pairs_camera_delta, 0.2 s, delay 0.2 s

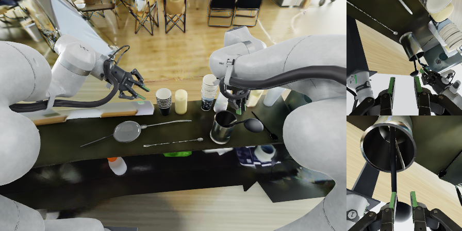R 305 -26 808, 25 81 53, 75 -51 42, 28. L -124 -94 770, 76 46 47, 40 -89 22, 36. Camera 868, -2 -61 -79

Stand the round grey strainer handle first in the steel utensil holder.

R: position x=+50 y=-31 z=-31 rotation rx=+5.5 ry=-10.0 rz=+18.9 grip=+1 | L: position x=-42 y=+25 z=+16 rotation rx=+14.4 ry=+3.0 rz=+17.0 grip=-1
